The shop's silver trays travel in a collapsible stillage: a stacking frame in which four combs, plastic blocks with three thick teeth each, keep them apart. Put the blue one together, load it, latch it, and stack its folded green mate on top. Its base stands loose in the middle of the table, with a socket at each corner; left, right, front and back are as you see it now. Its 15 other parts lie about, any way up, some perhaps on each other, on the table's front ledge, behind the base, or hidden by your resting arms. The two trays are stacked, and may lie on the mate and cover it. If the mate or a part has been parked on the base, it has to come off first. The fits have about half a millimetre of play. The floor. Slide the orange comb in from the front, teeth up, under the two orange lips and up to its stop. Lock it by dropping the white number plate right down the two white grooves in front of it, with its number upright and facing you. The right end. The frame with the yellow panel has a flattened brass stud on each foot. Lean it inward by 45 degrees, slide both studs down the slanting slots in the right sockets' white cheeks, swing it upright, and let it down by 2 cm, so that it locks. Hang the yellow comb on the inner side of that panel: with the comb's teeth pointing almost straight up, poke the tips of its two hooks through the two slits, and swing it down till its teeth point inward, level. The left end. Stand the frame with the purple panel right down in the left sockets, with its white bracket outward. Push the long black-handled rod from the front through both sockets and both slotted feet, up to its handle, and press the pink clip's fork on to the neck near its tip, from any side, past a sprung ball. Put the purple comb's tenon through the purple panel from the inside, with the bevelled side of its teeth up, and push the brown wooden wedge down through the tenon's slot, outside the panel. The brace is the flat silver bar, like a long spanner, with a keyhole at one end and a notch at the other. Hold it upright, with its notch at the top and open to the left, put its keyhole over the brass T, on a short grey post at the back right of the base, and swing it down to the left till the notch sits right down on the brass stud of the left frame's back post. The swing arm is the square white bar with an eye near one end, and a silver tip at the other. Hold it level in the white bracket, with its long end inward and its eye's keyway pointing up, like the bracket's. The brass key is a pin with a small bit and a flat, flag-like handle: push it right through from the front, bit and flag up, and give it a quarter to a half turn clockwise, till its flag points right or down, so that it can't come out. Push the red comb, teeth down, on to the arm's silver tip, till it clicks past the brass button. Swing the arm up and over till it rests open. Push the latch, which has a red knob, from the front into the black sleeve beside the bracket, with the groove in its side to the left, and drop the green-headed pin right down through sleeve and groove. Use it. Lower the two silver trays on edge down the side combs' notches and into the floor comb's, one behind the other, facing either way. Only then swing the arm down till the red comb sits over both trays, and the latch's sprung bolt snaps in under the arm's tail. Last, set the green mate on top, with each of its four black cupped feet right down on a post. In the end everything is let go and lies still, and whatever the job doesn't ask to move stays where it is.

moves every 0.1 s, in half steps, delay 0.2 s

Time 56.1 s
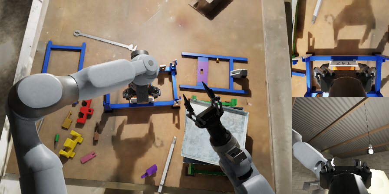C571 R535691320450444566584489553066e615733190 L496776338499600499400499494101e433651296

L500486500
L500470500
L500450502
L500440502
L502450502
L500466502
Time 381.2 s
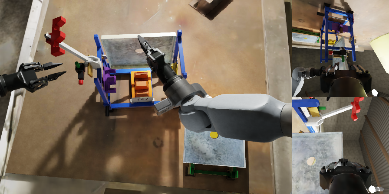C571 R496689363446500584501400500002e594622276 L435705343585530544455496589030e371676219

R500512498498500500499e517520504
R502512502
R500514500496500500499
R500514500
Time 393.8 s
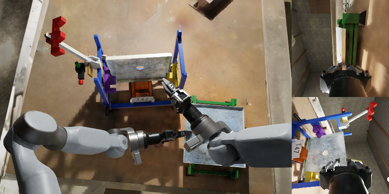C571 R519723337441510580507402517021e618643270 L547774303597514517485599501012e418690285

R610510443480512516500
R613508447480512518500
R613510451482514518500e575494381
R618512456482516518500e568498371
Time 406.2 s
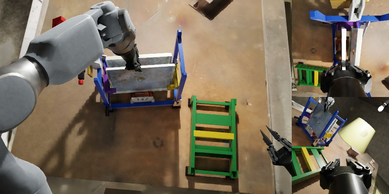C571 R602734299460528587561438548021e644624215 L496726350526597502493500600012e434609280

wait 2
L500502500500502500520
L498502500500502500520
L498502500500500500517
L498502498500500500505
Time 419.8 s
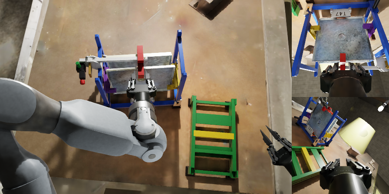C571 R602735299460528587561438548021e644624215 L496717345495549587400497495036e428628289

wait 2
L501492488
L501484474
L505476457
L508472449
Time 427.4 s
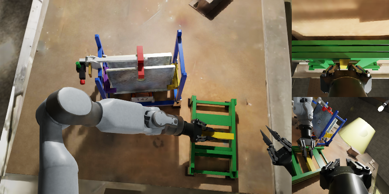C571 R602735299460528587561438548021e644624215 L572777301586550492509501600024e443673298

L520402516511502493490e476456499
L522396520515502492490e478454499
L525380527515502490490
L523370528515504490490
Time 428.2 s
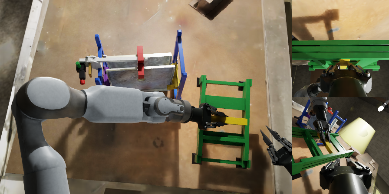C571 R602735299460528587561438548021e644624215 L575741309588548498509486599024e435652297

L485364526501494492490
L479368527499492492490
L474376535499488494490
L473384541499486494490
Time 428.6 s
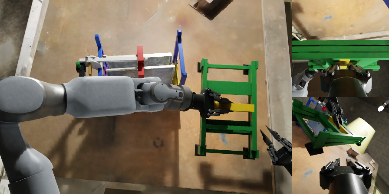C571 R602735299460528587561438548021e644624215 L573719313589546501506485599024e427641293

L470394552499480494490
L469400562499476494490
L469408576502472496490
L469414584502468496490
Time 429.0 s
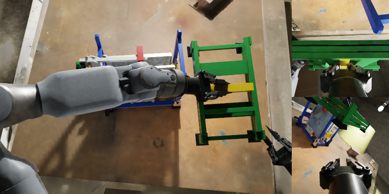C571 R602735299460528587561438548021e644624215 L565697324589544513492489599024e417632285

L467426596500462496490
L468434606499460494490
L466444605499460494490
L463452599498460496490
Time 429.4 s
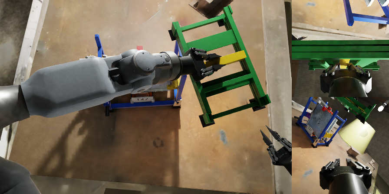C571 R602735299460528587561438548021e644624215 L557685342583545534467491594024e413628281

L461460581496460496490
L460462571498462496490e502500502
L454468552498464496490e496502498
L448476540498464496490
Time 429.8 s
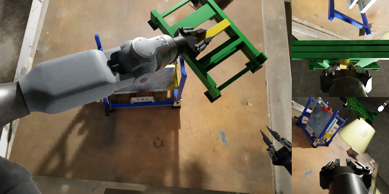C571 R602735299460528587561438548021e644624215 L548681360569547555440496580024e414626281

L436482523498462498490
L431480514500460496490
L426484501504460496490
L420492491504458498490
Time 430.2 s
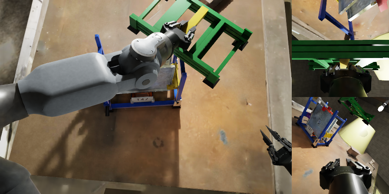C571 R602735299460528587561438548021e644624215 L534681368551550571419499559024e413626280

L419502481502458498490
L421506475502458498490
L422512471502458498490
L426514468502460500490
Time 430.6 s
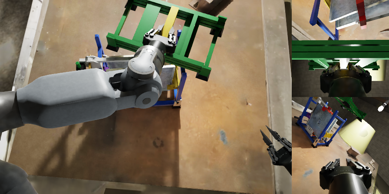C571 R602735299460528587561438548021e644624215 L515683366525550583404499529024e412625279

L440512473502468500490
L452510481502472498490
L469504490502480498490
L481500494502488498490e519466492
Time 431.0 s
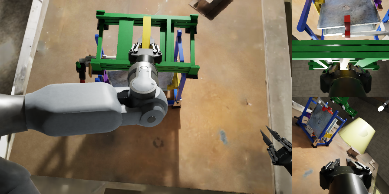C571 R602735299460528587561438548021e644624215 L500688360501550587400499501024e415624280

L494492499e513468490
L500482504
L502484504
L502486504
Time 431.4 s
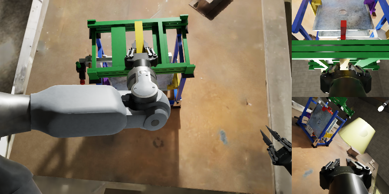C571 R602735299460528587561438548021e644624215 L496690358494551586400500493024e418621280

L502486504
L502484504
L502486504
L503486506
L503486506
L502486504
L503486506
L503486506
L502486504
L503494506
L501500506
L500506504e513478494
L502498504e517466488
L502492504
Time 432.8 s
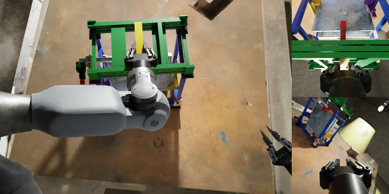C571 R602735299460528587561438548021e644624215 L495692358494551586400500493024e418621280

L503496506
L504502504
L504502504e515480494
L504494504e513478490
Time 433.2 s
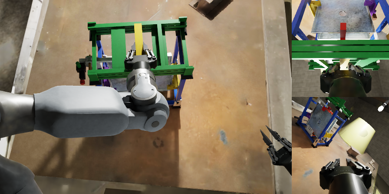C571 R602735299460528587561438548021e644624215 L495694359494551586400500493024e420618280

L503484506
L503484506
L502486504
L502486504
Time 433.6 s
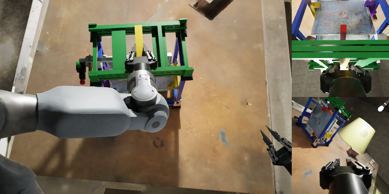C571 R602735299460528587561438548021e644624215 L495696358494551586400500493024e422616279

L502490504
L502490504
L502490504
L502490504
L502490504
L502492504
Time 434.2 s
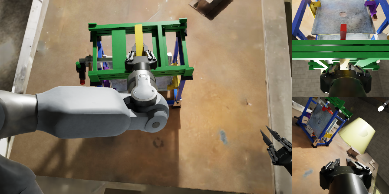C571 R602735299460528587561438548021e644624215 L495695358494551586400500493024e422616279

L500496502
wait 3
L500496502
L502494502498502500490
L502500502
L500506502e514486498
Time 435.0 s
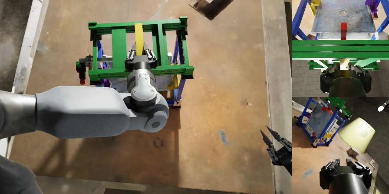C571 R602735299460528587561438548021e644624215 L496694359495550586400500494024e422615279

L500514500e518486500
L498514500
L498514500
L502516498
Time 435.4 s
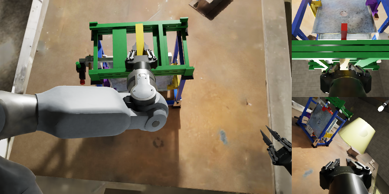C571 R602735299460528587561438548021e644624215 L496695359495550586400500494024e423614278

L502512498
L500508498
L500504498
L500504498
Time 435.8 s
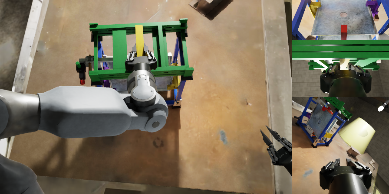C571 R602735299460528587561438548021e644624215 L496697359495550586400500494024e424614279

L500504498
L500504498
L500504500
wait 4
L500500500500500502520
L500500500502500502520
L500502498500498500517
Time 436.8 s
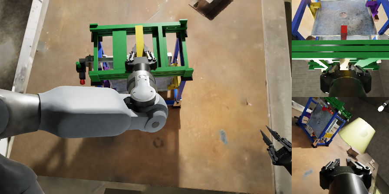C571 R602735299460528587561438548021e644624215 L496697359495550586400500494025e424614279

L497512494496498500506
L497510494
L497512494
L497512494
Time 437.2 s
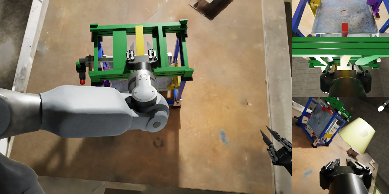C571 R602735299460528587561438548021e644624215 L496696360495549587400501494042e425614279

L498504482
L498496468
L500486452
L500482444
L501488454
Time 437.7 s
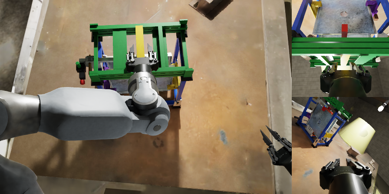C571 R602735299460528587561438548021e644624215 L496694356495549587400500494043e424612278

L500494466e508474481
L496504480e509478487
L497506490
L495514494
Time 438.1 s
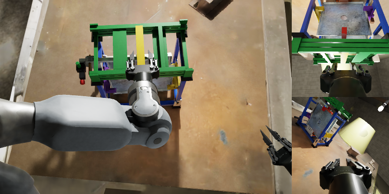C571 R602735299460528587561438548021e644624215 L497690349495549587400501494043e424608275

L497512494
L495510494
L495510494
L495510494
L495512494
L495510494
L497508494
L497508494
L498508496
L498508496
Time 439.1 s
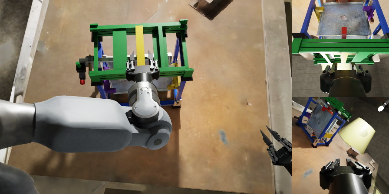C571 R602735299460528587561438548021e644624215 L497690349495549587400501494043e425607274

L498508496
L498508496
L498508496
L498508496
L498504498
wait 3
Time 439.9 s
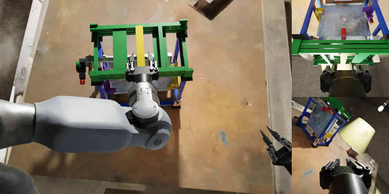C571 R602735299460528587561438548021e644624215 L497691348495550586400500494043e425607274

L501494488
L501488478
L503476470
L500470464502504498500e490470467
L493458475499512490500e439484447
L480452486496516484500
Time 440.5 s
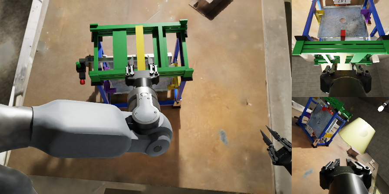C571 R602735299460528587561438548021e644624215 L496688344495551586400500494043e422606271

L471454493497516478500
L473456493497518476500
L467460496497520472500
L464460500498520466500
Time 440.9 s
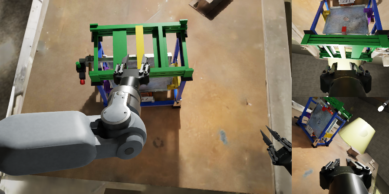C571 R602735299460528587561438548021e644624215 L493679341512552585401512506043e402611258

L464472500498516466500
L468478502498514468500
L464488502501512470500
L455494507505510471500
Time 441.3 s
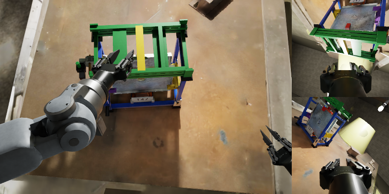C571 R602735299460528587561438548021e644624215 L487673341535548580408535520043e379634241

L442508503507510475500
L430514500509508475500
L415520494508508481500
L400524491509510491500
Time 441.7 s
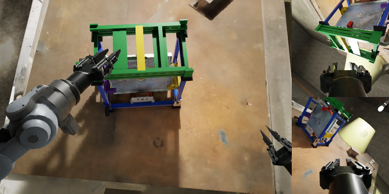C571 R602735299460528587561438548021e644624215 L477673341551536578419550530043e371662224

L399514494512510501500
L403512493511508507500e518542433
L416502492508506517500e505498453
L424502491507506525500
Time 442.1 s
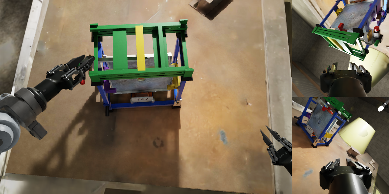C571 R602735299460528587561438548021e644624215 L459677338560528575424550542043e374689207

L436494489510508531500
L441496491508508533500e482422468
L450496490508508537500
L453496491509508539500
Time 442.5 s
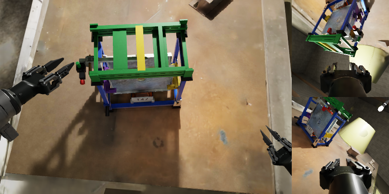C571 R602735299460528587561438548021e644624215 L447677335559534573420535548043e374687200

L465494492506508536500e492436487
L473492495505506530500
L483492496504504520500
L490494497501502512500e499470494
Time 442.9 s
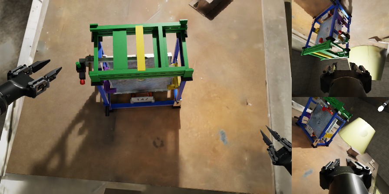C571 R602735299460528587561438548021e644624215 L437677333552547571417507556043e371671195

L494498501501500506500e500478496
L496496502
hold
L500496502
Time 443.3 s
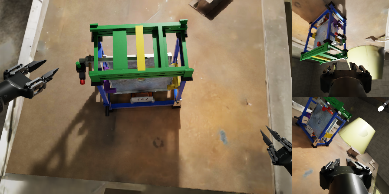C571 R602735299460528587561438548021e644624215 L436676332549550571418500557043e371666194

hold
hold
hold
hold
hold
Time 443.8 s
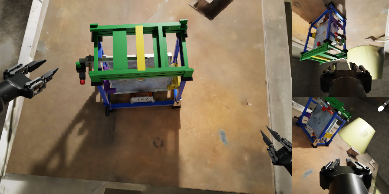C571 R602735299460528587561438548021e644624215 L435676332549550571418500557043e371666194

hold
hold
hold
hold
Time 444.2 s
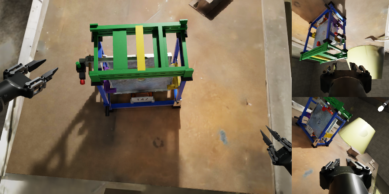C571 R602735299460528587561438548021e644624215 L435676332549550572418500557043e371666194

hold
hold
hold
hold
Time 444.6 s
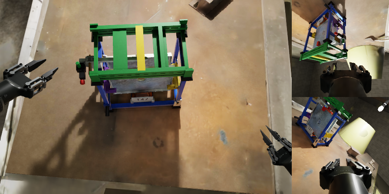C571 R602735299460528587561438548021e644624215 L435676332549550572418500557043e371666195

hold
hold
hold
hold
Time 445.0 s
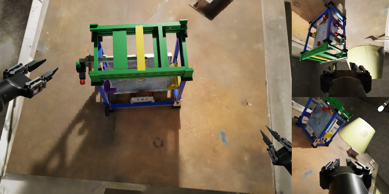C571 R602735299460528587561438548021e644624215 L435676332549550572418500557043e371666195

done
